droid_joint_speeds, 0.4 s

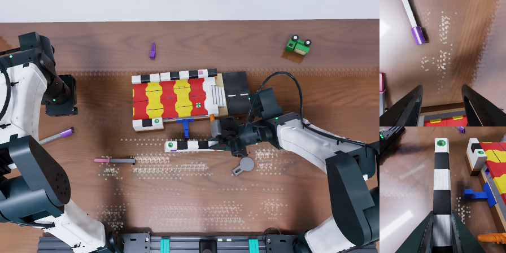R joints 19 103 50 -16 -57 -65, 274 -13 75, -8 86 -51, 100 9 0, 22. L joints 16 111 91 -63 -4 -80, 375 381 123, 13 11 -99, 98 13 14, 51. Camera 54 30 794, 35 2 -93, 0 -100 -2

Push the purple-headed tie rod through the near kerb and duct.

[0.00, 0.00, 0.00, 0.00, 0.00, 0.00, 1.00, 0.06, 0.13, 0.01, -0.09, -0.19, -0.25, 0.44]
